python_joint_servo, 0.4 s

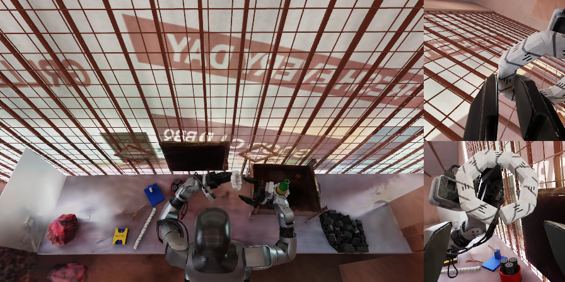R joints -24 -44 -21 -20 75 31 57, 252 -101 313, 26 91 34, 96 -21 -17, 80. L joints -64 34 -25 -4 -8 -29 -25, 273 -48 375, 8 -90 42, -26 -43 -87, 14. Camera -89 0 1191, 54 3 -84, 4 -100 -2
right.servo_j([-0.420, -0.764, -0.360, -0.351, 1.306, 0.549, 0.989])
right.gripper.move(0.080)
left.servo_j([-1.113, 0.596, -0.436, -0.062, -0.146, -0.508, -0.442])
left.gripper.move(0.014)

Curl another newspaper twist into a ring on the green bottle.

right.servo_j([-0.554, -0.786, -0.330, -0.377, 1.389, 0.620, 0.830])
right.gripper.move(0.041)
left.servo_j([-1.113, 0.597, -0.434, -0.064, -0.148, -0.505, -0.440])
left.gripper.move(0.000)
